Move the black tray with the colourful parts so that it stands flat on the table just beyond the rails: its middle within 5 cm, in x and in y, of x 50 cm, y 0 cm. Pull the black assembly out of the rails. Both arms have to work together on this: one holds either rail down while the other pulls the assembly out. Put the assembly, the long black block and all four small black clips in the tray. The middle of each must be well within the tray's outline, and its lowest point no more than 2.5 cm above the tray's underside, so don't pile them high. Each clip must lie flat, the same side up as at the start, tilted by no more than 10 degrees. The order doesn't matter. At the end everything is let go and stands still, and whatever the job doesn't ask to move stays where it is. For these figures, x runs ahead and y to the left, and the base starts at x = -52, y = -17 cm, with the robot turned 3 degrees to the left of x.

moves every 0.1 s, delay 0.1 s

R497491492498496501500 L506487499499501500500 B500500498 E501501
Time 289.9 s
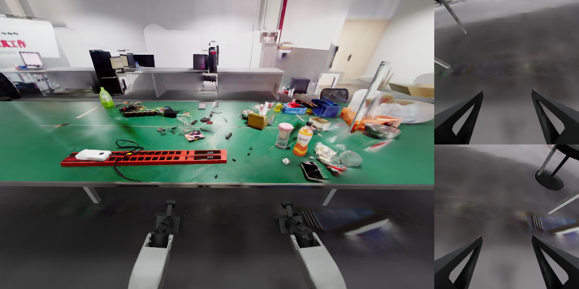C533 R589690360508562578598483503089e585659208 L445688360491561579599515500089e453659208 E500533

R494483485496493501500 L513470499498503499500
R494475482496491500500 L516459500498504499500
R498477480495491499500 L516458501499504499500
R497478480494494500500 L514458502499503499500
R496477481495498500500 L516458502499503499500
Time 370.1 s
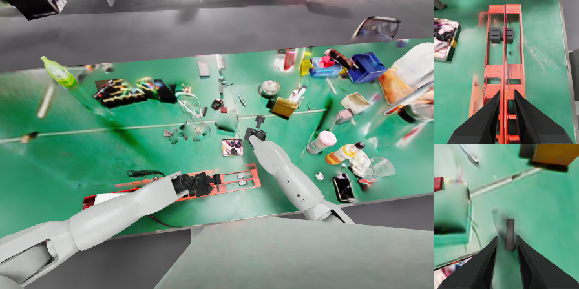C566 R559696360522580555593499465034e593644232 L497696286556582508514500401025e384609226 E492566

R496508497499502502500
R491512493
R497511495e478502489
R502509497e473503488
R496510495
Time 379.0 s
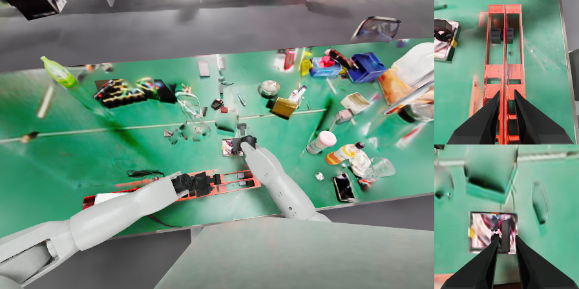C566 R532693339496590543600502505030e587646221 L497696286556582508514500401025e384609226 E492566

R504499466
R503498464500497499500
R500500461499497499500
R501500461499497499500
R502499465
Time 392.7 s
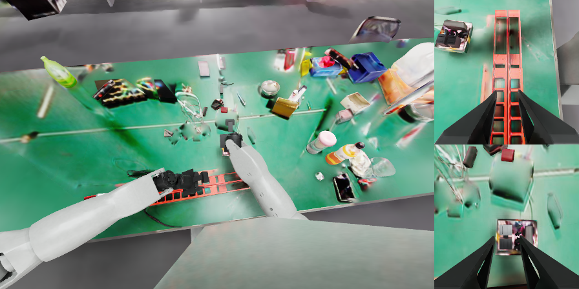C566 R519686342497587549600502503044e570647221 L484684286556582508514500401038e374597222 E492566

R513498483e509498479
R508497487502500500500e504497482
R504495487
R506493487502499501500
R507497488
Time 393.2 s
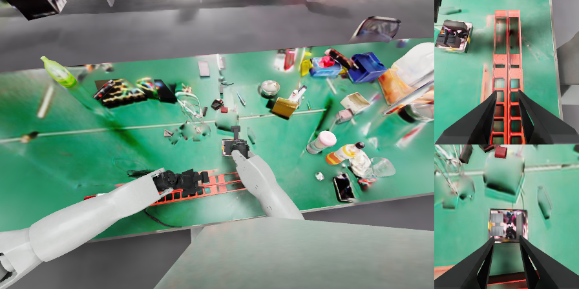C566 R524685335497585552600501503044e575647212 L484684286556582508514500401038e374597222 E492566

R508499491501500499500
R506498492
R505497493502500500500
R505497493e502497487
R506498492e500497487
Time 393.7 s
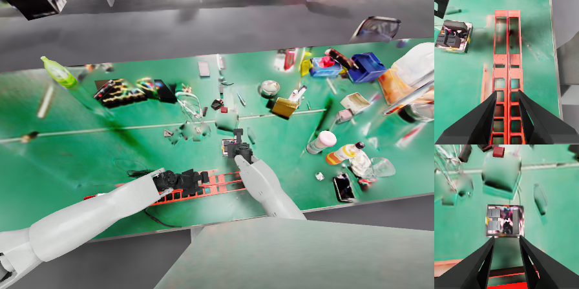C566 R527685332499584554600500503044e578646207 L484684286556582508514500401038e374597222 E492566

R503499493
R499498496
R499499498
R498498499
R499498499
R499499499
R499499499
hold
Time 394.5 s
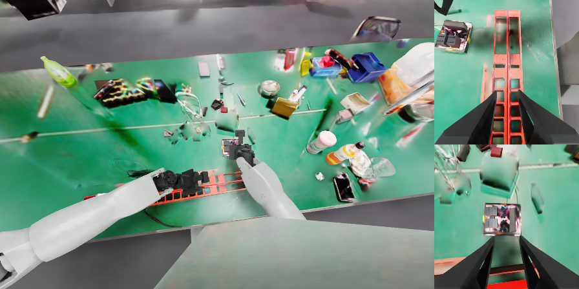C566 R528685331499584554600500502044e578646205 L484684286556582508514500401038e374597222 E492566

hold
hold
hold
hold
hold
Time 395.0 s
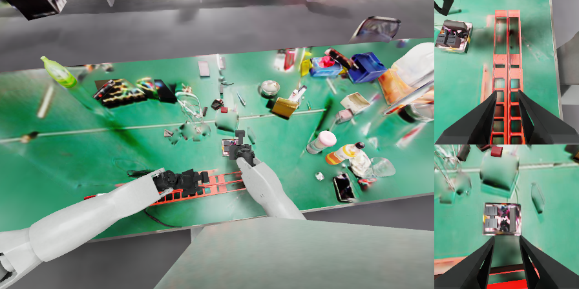C566 R528685331499584554600500503044e578646205 L484684286556582508514500401038e374597222 E492566

hold
hold
hold
hold
hold
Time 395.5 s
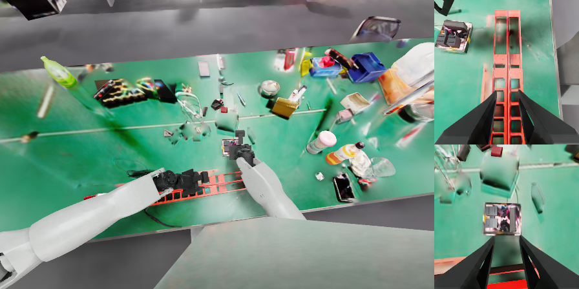C566 R528685331499584554600500503044e578646205 L484684286556582508514500401038e374597222 E492566

hold
hold
hold
hold
hold
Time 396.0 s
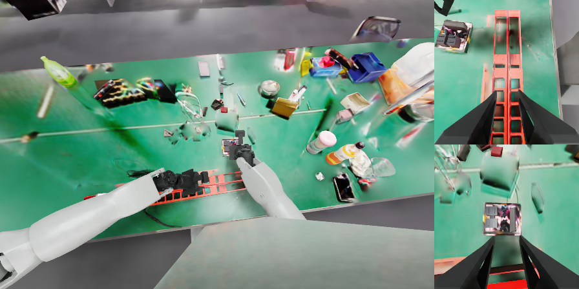C566 R528685331499584554600500503044e578646205 L484684286556582508514500401038e374597222 E492566

done
